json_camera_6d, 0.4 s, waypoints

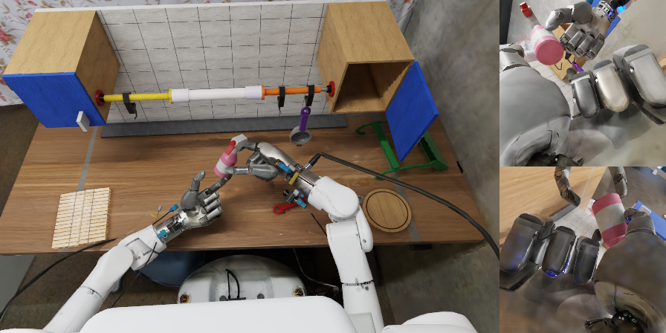R -50 -5 790, -96 24 14, 5 64 -76, 37, tips -47 -142 241, -45 -190 241, -19 -147 138, 2 -149 134, 22 -156 126. L -85 29 816, 52 -53 -67, 81 6 58, 66, tips -80 129 227, -81 209 228, -35 155 128, -17 158 123, 1 165 116. Camera 903, 0 -52 -85
{"right": {"position": [-0.050, -0.005, 0.790], "rotation": [0.274, 0.726, 0.631, 0.053, 0.644, -0.763], "gripper": 0.037, "thumb": [-0.047, -0.142, 0.241], "index": [-0.045, -0.190, 0.241], "middle": [-0.019, -0.147, 0.138], "ring": [0.002, -0.149, 0.134], "little": [0.022, -0.156, 0.126]}, "left": {"position": [-0.085, 0.029, 0.816], "rotation": [0.270, 0.847, -0.457, 0.809, 0.058, 0.585], "gripper": 0.066, "thumb": [-0.080, 0.129, 0.227], "index": [-0.081, 0.209, 0.228], "middle": [-0.035, 0.155, 0.128], "ring": [-0.017, 0.158, 0.123], "little": [0.001, 0.165, 0.116]}}

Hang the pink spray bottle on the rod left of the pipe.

{"right": {"position": [-0.050, -0.005, 0.790], "rotation": [0.274, 0.726, 0.630, 0.053, 0.643, -0.764], "gripper": 0.000, "thumb": [-0.048, -0.141, 0.241], "index": [-0.045, -0.190, 0.241], "middle": [-0.019, -0.147, 0.138], "ring": [0.002, -0.150, 0.134], "little": [0.022, -0.156, 0.126]}, "left": {"position": [-0.072, 0.015, 0.805], "rotation": [0.273, 0.862, -0.427, 0.783, 0.059, 0.619], "gripper": 0.068, "thumb": [-0.080, 0.129, 0.227], "index": [-0.081, 0.208, 0.228], "middle": [-0.035, 0.155, 0.128], "ring": [-0.017, 0.158, 0.123], "little": [0.001, 0.165, 0.116]}}
